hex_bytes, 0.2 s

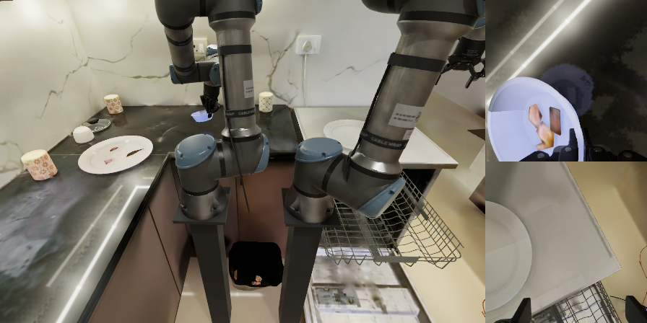R 743 295 867, 10 98 18, 88 0 -48, 88. L -178 494 1109, -19 97 12, 71 22 -67, 8. Camera 581, -1 58 82, 100 3 0

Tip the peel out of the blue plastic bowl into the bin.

80080080080080080000078CAE275C6D981D8D6FFF
